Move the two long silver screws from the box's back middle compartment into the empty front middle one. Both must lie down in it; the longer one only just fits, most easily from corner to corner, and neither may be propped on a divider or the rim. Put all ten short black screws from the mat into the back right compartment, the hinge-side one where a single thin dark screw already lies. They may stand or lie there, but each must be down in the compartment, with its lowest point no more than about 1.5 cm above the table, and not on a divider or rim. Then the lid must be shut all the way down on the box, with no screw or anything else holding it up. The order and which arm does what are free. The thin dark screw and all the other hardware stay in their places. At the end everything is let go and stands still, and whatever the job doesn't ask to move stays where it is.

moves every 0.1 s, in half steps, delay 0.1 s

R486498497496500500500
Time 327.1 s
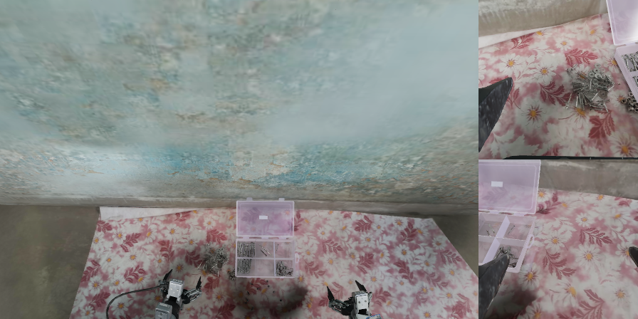C560 R594810308485556581598500519102e612721169 L461811316518556581598500478101e424737172

R470496497491502500500
R434488494481504497500
R405484489472504497500
R371468494470504498500
R359466493465506498500
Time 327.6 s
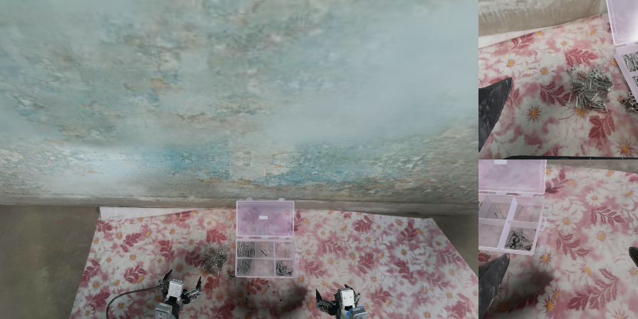C560 R579811303492574567599499513102e613726175 L461811316518556581598500478101e424737172

R345460497466506501500e572574647
R346460500467504499500e616570738
R364476482460502491500e591576775
R363478470454500489500e513606758
R393480472461496488500e478592710
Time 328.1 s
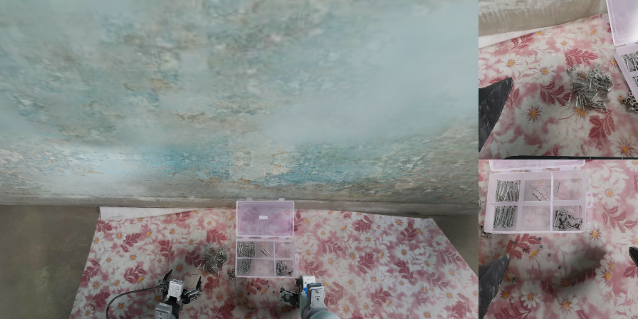C560 R550806302495589546600504503102e620741205 L461811316518556581598500478101e424737172

R416480481472492488500e536498770
R453484501490492493500e550460697
R504496504496496489500e536460603
R509498504501498494500e506490519
Re495506487
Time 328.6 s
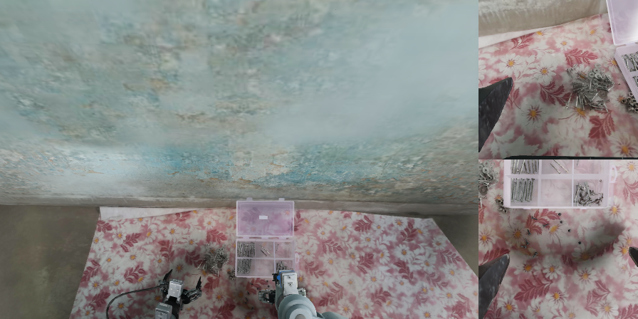C560 R539803300498594535600500506102e624743241 L461811316518556581598500478101e424737172

Re494510481
Re495512479
Re493512479
Re493512479
Re493512479
R496510500500502500483
R492522498499506502483
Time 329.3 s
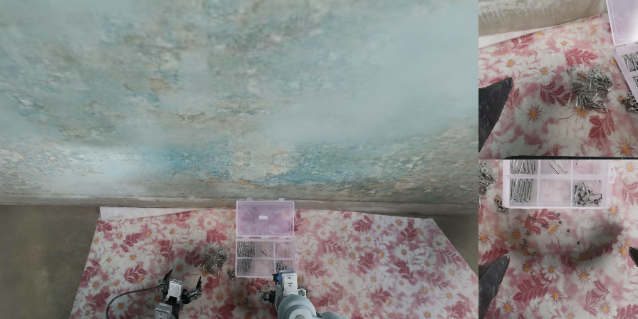C560 R539803300498593536600500505098e623744242 L461811316518556581598500478101e424737172

R485550490496512500470e483516512
R478570487496516500479e471528513
R470592485494520499470
R465608480493526501479
R463622475491528500469
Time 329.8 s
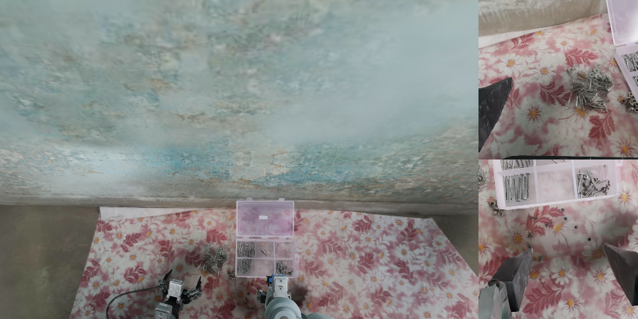C560 R533821299503594534599501488055e615751242 L461811316518556581598500478101e424737172

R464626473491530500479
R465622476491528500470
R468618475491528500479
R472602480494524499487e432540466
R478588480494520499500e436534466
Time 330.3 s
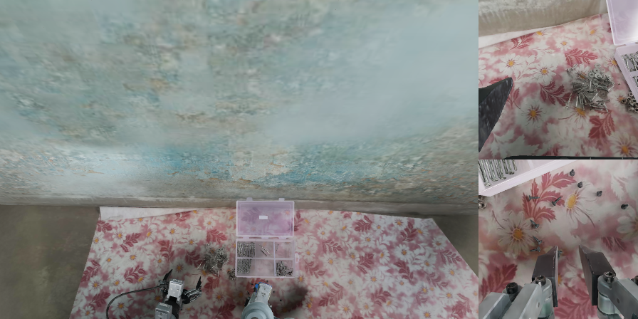C560 R523848295509596527593501464018e599763238 L461811316518556581598500478101e424737172

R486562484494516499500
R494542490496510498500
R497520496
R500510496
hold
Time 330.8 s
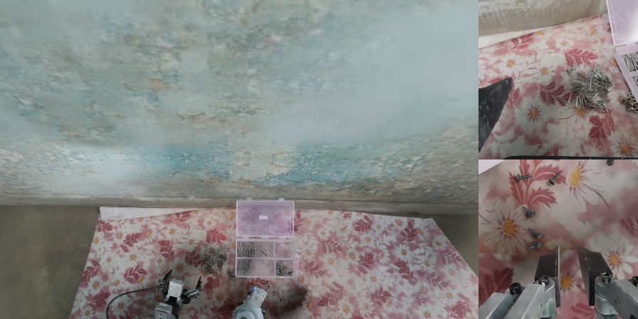C560 R521857293512596524590500457017e591767235 L461811316518556581598500478101e424737172

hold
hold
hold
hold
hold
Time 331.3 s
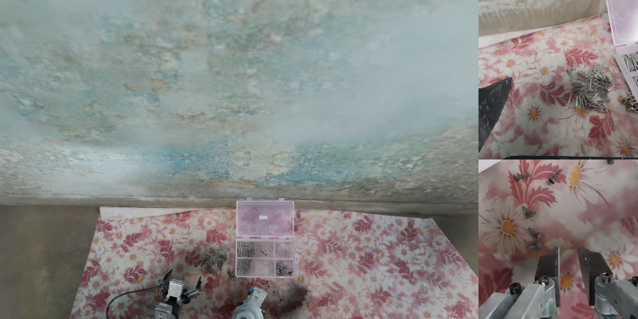C560 R521857293512596524590500457017e592766235 L461811316518556581598500478101e424737172

hold
R496472494495486502540
R495446488487474503540
R489412490482456505540
R484394488478442509540
R486412497483450507540
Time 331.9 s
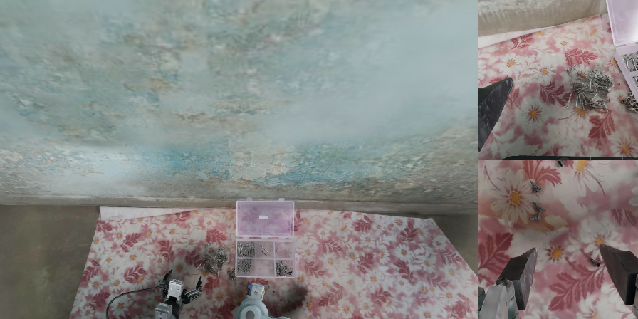C560 R519844287503599510599499487069e597763240 L461811316518556581598500478101e424737172

R491438505489464504532
R496470503495482502517e526472564
R507488512503492499506
hold
hold
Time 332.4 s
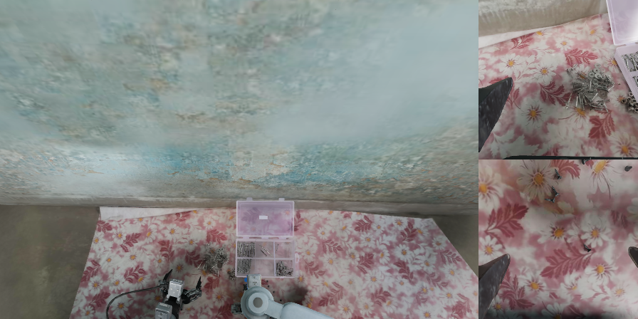C560 R518836287500600506600500502101e603758251 L461811316518556581598500478101e424737172

hold
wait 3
R505512494504488502460
R511526487505478503460
R527556469512458504460e555458510
R533576456517440506460e570444512
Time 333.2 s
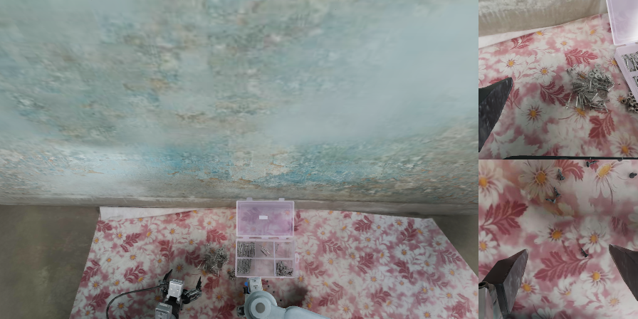C560 R520843285493599514597503526055e610753251 L461811316518556581598500478101e424737172

R548586443517434502460
R545586444514434503467
R537568456511450501482e531462522
R534548472507468499493e516472530
R514522489504484500500
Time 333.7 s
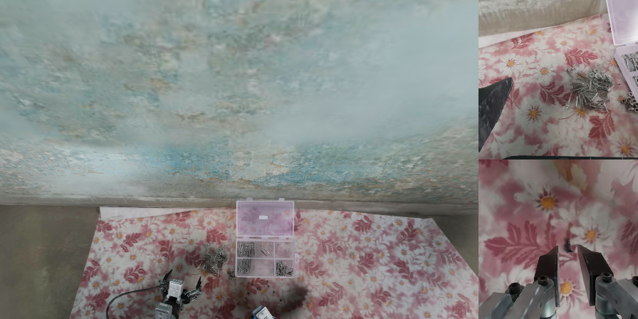C560 R526858276482596520577501564017e620744253 L461811316518556581598500478101e424737172

R511510496
hold
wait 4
R500506500
R500512500500502500500
R501512498
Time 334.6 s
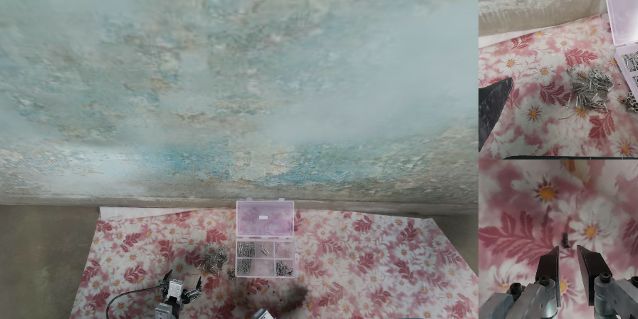C560 R528860276482596521576500565017e620743256 L461811316518556581598500478101e424737172

R502514496e493498519
R502516496e491498522
R504516502
R503514499
R501512498
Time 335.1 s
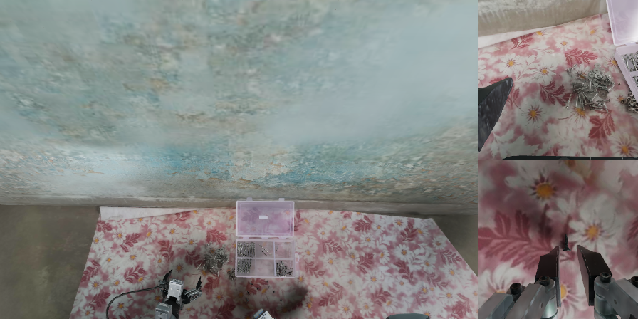C560 R528864276482596521576500565017e618743258 L461811316518556581598500478101e424737172

R501508498
R500506496e494498517
R500506496e495496520
R502504501
R504504500
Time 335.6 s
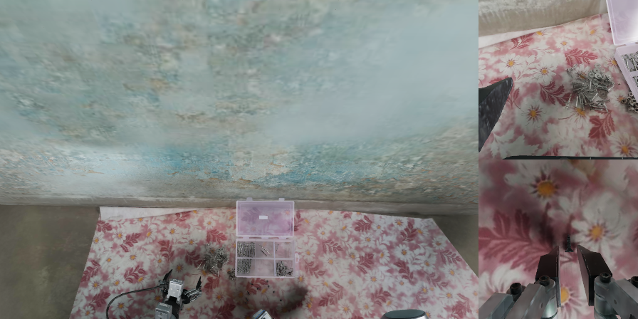C560 R528865276482596521576500565017e617743260 L461811316518556581598500478101e424737172

R501504498
R501504498
R501504498
R502506496
R500506496e496498513
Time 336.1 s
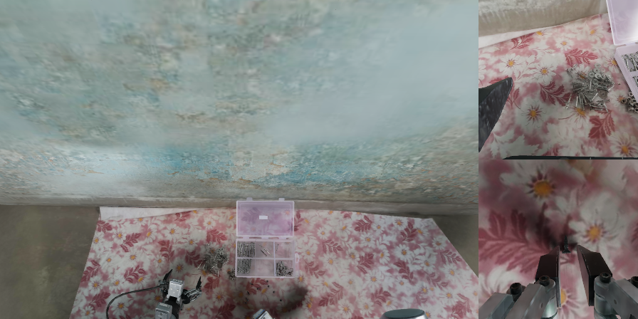C560 R528866276482596521576500565017e617743261 L461811316518556581598500478101e424737172

R500500500
R500500500
hold
hold
hold
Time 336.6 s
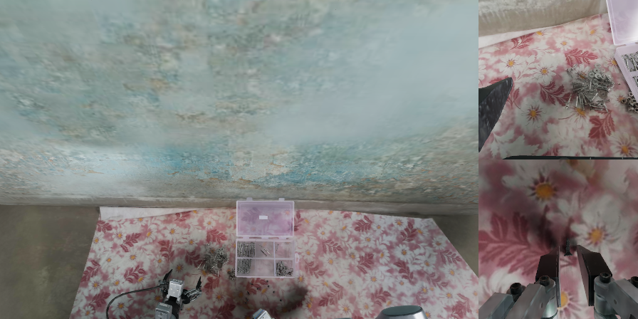C560 R527866276482596521576500565016e616743263 L461811316518556581598500478101e424737172

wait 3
R504500497
R505500494500502500500
R505500494500502500484
R501500494500500500484
R498498495500500500491
R497498496500500500495
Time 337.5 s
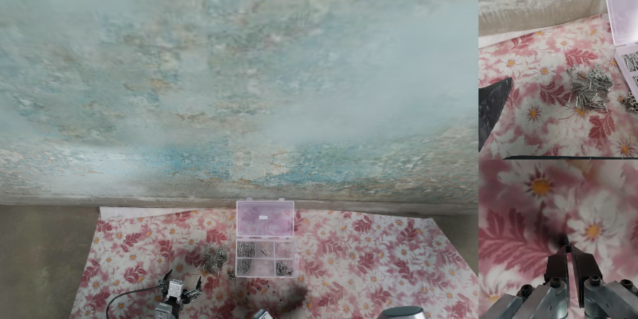C560 R528866276483596521576499564006e617743262 L461811316518556581598500478101e424737172

R497498496499500502495
R497500496499500502495
hold
hold
R501484507
R505470516
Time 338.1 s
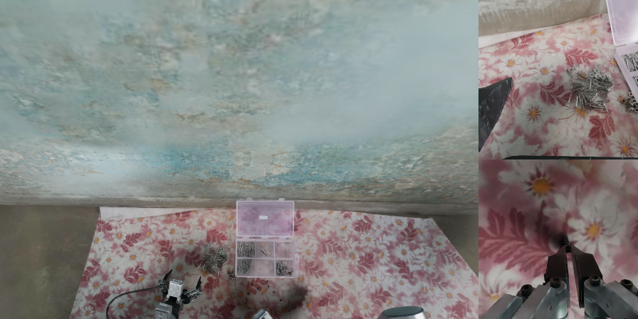C560 R529864276483596520576500565006e619740263 L461811316518556581598500478101e424737172

R512442544502502501495
R517424564502504501495
R522420591
R526424605502504501495
R535448622502506501495
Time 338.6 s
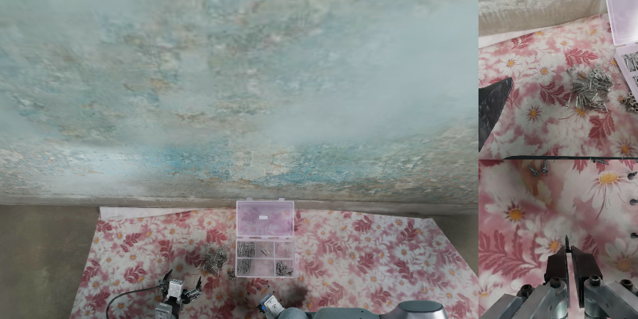C560 R535850291484597520578500563006e623732266 L461811316518556581598500478101e424737172

R538472630504506502495e509452540
R551492641504508500495e499458547
R554498643504506497495
R553514640502506496495
R550526638503508499495
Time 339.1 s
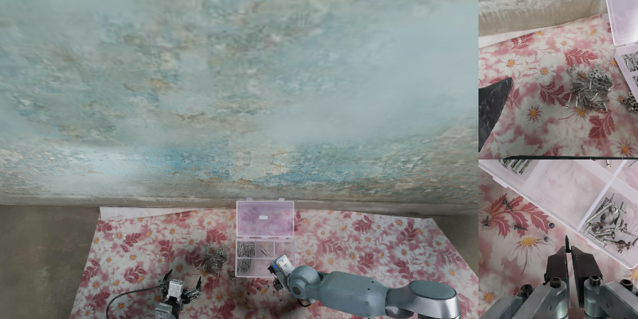C560 R544848322483596521581501559006e623724275 L461811316518556581598500478101e424737172

R551542628503508499495
R550550616502506496495e455502554
R542554596502506496495e452504552
R540550582
R531540551
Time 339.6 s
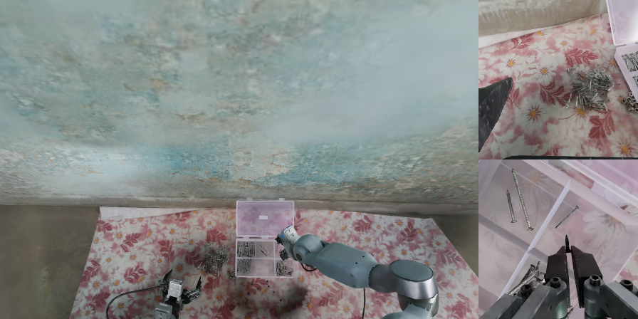C560 R553859348484596522583500556006e614724286 L461811316518556581598500478101e424737172

R523528536
R510516512
R505508503e494496508
Re496494507
hold
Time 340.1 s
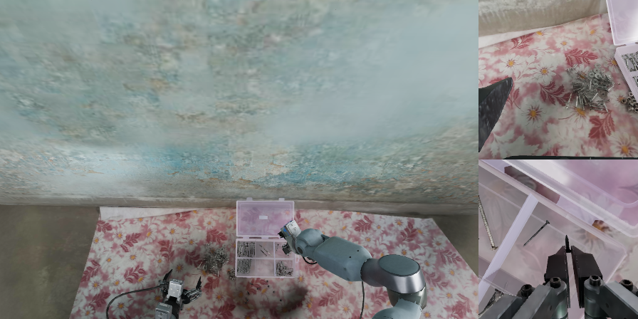C560 R555863352486596523583499555006e610726289 L461811316518556581598500478101e424737172

hold
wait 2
R500498500499502502514
R500498500499502502508
R493488492500502500506
R486476484
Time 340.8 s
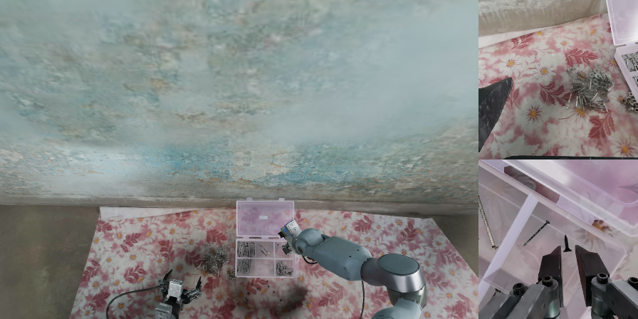C560 R556862352486596523584500554014e611724289 L461811316518556581598500478101e424737172

R462458459e520472501
R446446442501504503500e523468498
R426450419499502502500
R418458404499502502500
R407476391499504502500
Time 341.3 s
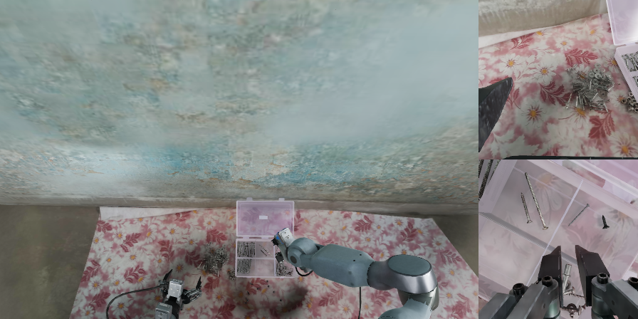C560 R544852338488596524586498551014e614723287 L461811316518556581598500478101e424737172

R403492385498506504500
R403508385498504504500
R410518393498504504500
R423532404496504503500
R436540417497504501500
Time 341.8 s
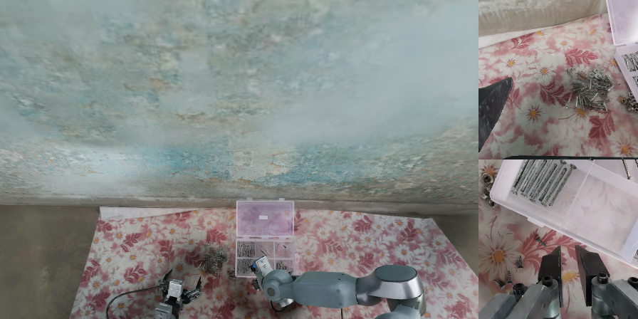C560 R522854313487596525589500546014e609732285 L461811316518556581598500478101e424737172

R460536442
R477530462
R494516486
R499506493e499510488
Re503506490
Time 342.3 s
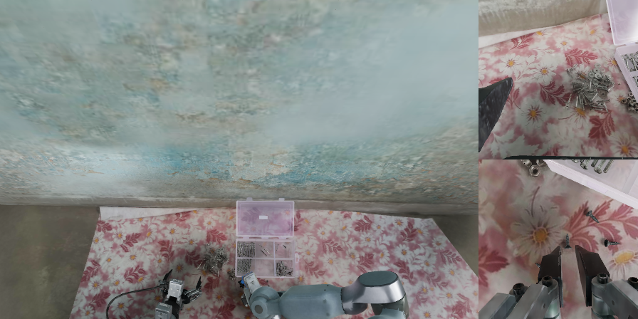C560 R516859305488596525589500545014e603740283 L461811316518556581598500478101e424737172

hold
hold
hold
R503510499
R503518499
R500524500
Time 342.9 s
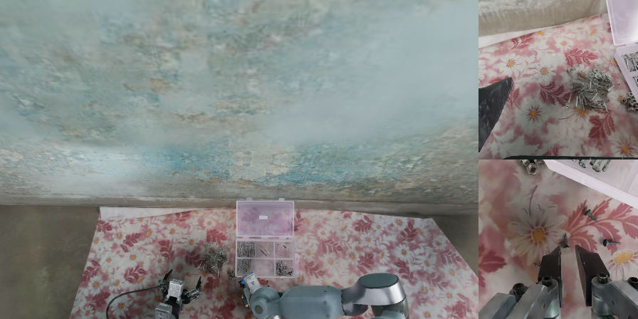C560 R517861305488596525589500545014e603741282 L461811316518556581598500478101e424737172

R499526497
R501522498
R502518496
R499510497
R497506496
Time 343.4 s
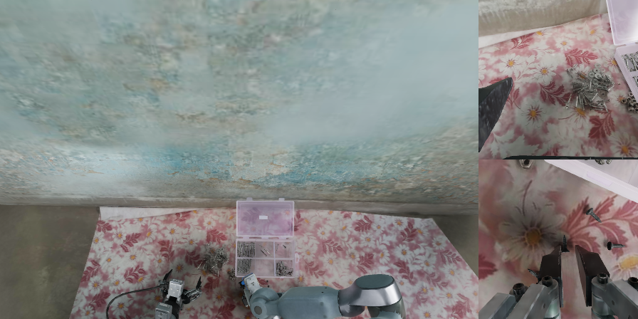C560 R517865305488596525590500545014e601742282 L461811316518556581598500478101e424737172

R497502496500500500486
R499502497500500500486
R499502497500500500493
R498500499499500502495
R507486508497500501495
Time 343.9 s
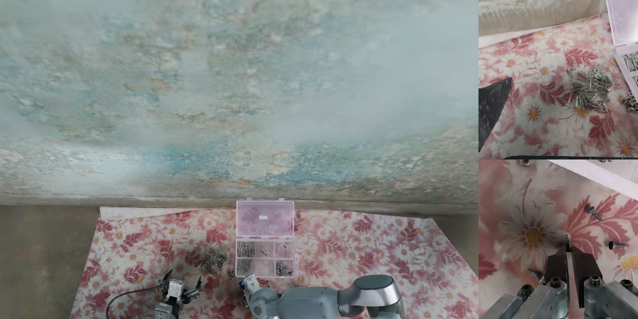C560 R517866305488596525590500544006e602741282 L461811316518556581598500478101e424737172

R517472520498502499495
R537446552502504501495
R551430568502506501495e555452496
R572436594502508501495e558448495
R575448602501508503495
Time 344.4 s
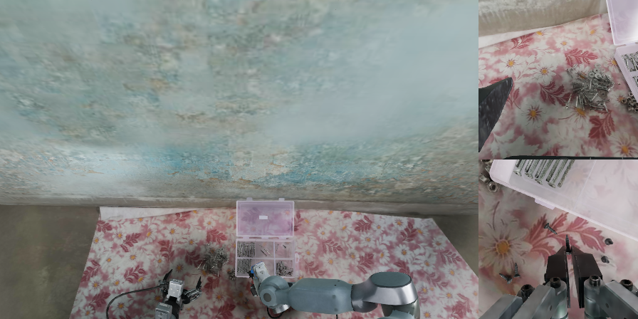C560 R528855317489597523591501541006e610734282 L461811316518556581598500478101e424737172

R588472611503510499495
R593492615503510499495
R587516603503510499495
R587532599504510497495
R566546570501506498495
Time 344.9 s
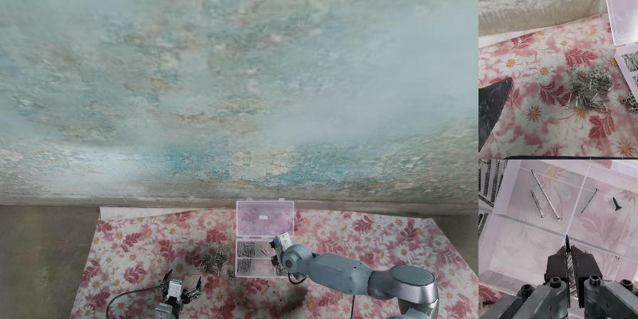C560 R548855342490596525594501535006e615727283 L461811316518556581598500478101e424737172

R550550556501506498495
R529542528
R514532507e481502515
R504518497e489496513
R504504502
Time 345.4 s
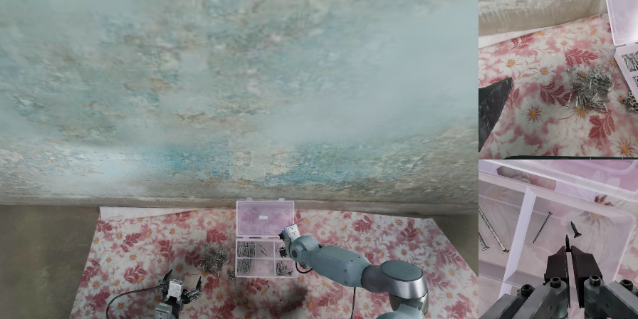C560 R555863348491596525595500532006e611728286 L461811316518556581598500478101e424737172

R502498505
hold
hold
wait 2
R498500499500500500514
R500500500500500500508
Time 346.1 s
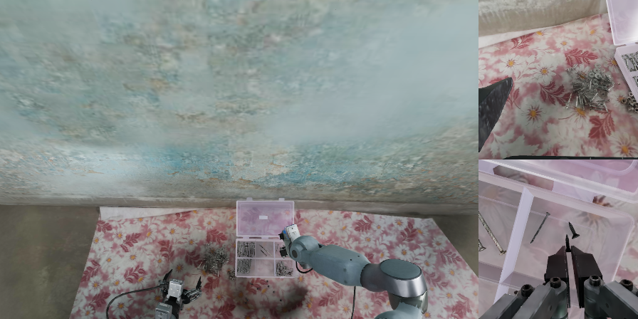C560 R555863349491596526595500532007e611727286 L461811316518556581598500478101e424737172

R497488496500500500506
R496474494
R479454470500504500500e523474498
R464442446500506500500e529474490
R439450412499506502500
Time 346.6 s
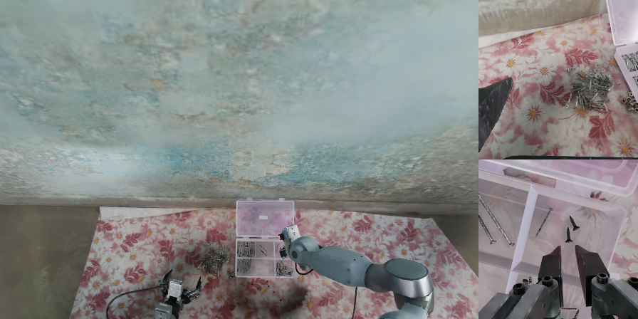C560 R552854342494596527596498528014e614726285 L461811316518556581598500478101e424737172

R427462395498508504500
R423482386498508504500
R429494391498510504500
R447504413496506503500e491544473
R460508440497504501500e492538476
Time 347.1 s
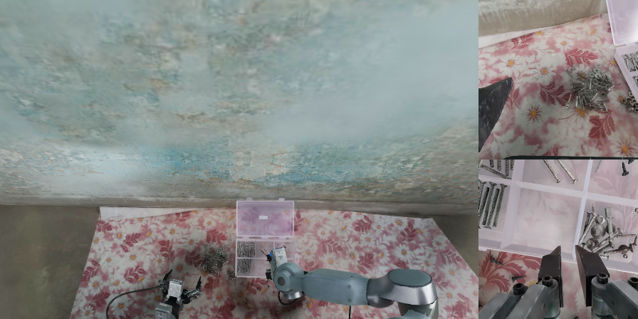C560 R538851320495596526598500521014e615729281 L461811316518556581598500478101e424737172

R482524473
R488540488
R504542497
R504538496
R502522496
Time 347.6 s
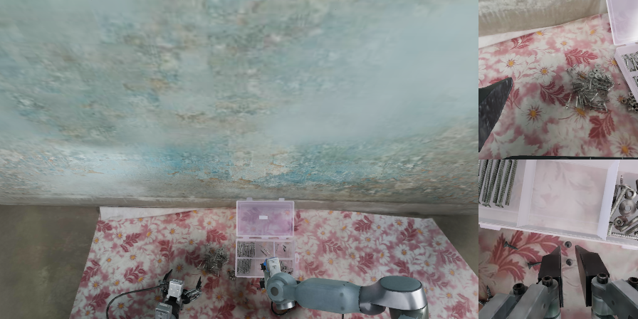C560 R535859317495596526598500519014e612735279 L461811316518556581598500478101e424737172

R502508496
R502502496
hold
hold
hold
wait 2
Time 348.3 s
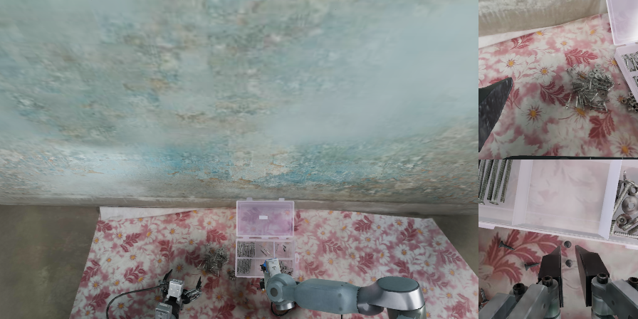C560 R535860317495596526598500519014e611736278 L461811316518556581598500478101e424737172

hold
R500508500
R502516501
R502522501
R501524503
R501520503
R503514504
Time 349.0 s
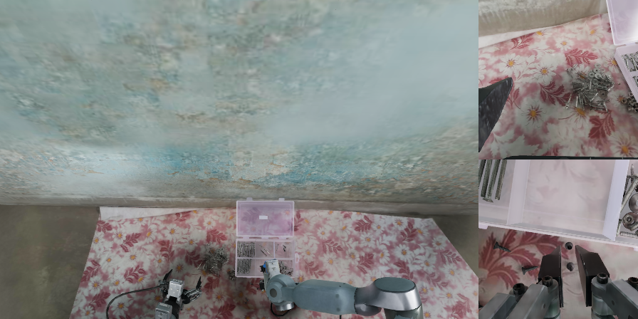C560 R536864317495596526598500519014e610738278 L461811316518556581598500478101e424737172

R501508503
R499506502
R500502500500498500487
R502502501500498500487
R502500501500500500493
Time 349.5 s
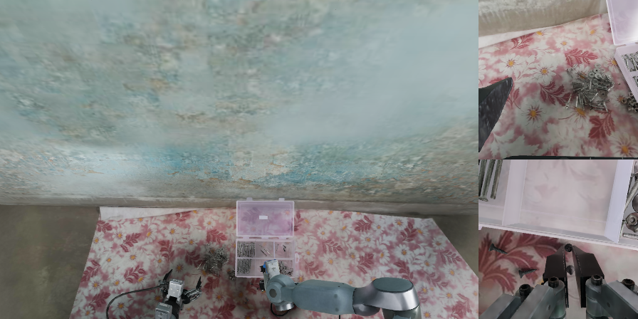C560 R535865317495596526598500520002e610738278 L461811316518556581598500478101e424737172

hold
R501486503
R500472500
R499446502
R498428504
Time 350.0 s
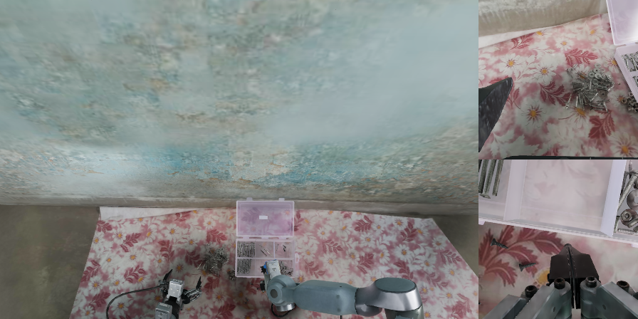C560 R536860316495597526598500519002e612736278 L461811316518556581598500478101e424737172

R508430529e532474489
R518440549e529474492
R539468579
R548494597
R564522614
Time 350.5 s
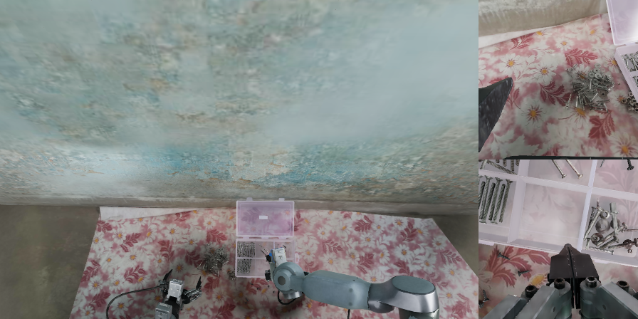C560 R542850328494597525598501521002e616731279 L461811316518556581598500478101e424737172

R570538620
R566546611
R563548603
R547540572501504498499
R536528549
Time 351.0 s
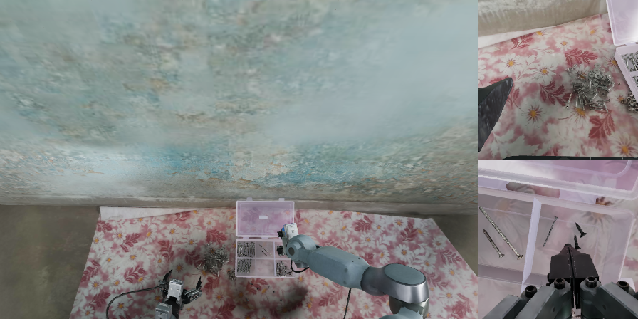C560 R555862353494596526598501519002e611730284 L461811316518556581598500478101e424737172

R519514525
R508504511
R503500504
hold
hold
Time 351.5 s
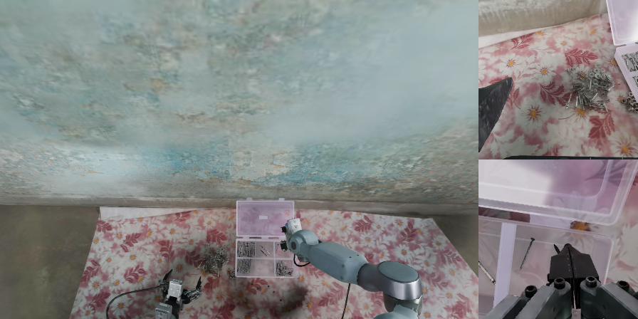C560 R557863355495596526598500519002e609731285 L461811316518556581598500478101e424737172

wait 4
R499498502500500500514
R499498502500500500512
R493492492500500500510
R488484483
R469470463496500500500e512480504
R456458449494502499500e513478506
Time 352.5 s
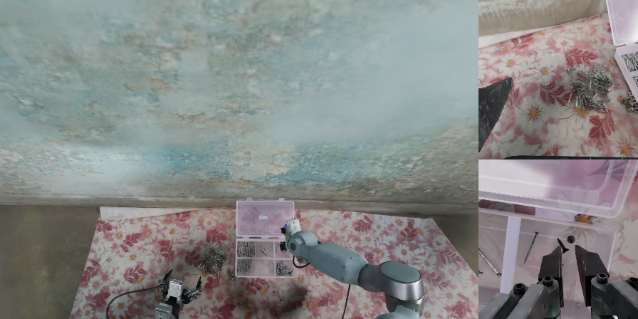C560 R555860351496597524598500518013e610730285 L461811316518556581598500478101e424737172

R436452430494498499500
R429456414491498500500
R417468401490498502500
R413478397490500502500
R411492387487500500500
